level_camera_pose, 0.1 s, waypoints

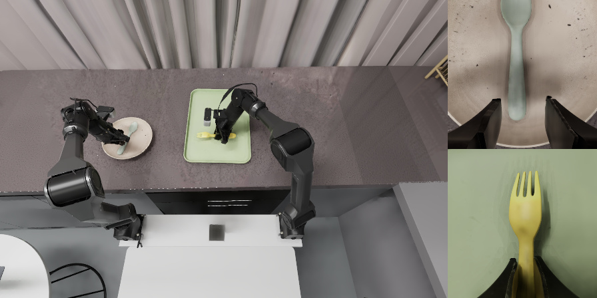R -20 803 510, -40 91 -10, 0 10 99, 13. L -391 761 453, 9 98 17, 96 -4 -26, 37. Camera 829, 1 87 49, 100 -1 0
R495701378460591490500510599013 L402690363509598517596496474037

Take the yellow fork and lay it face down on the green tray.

R497703378463593491501510599000 L401690364506598519596500473036
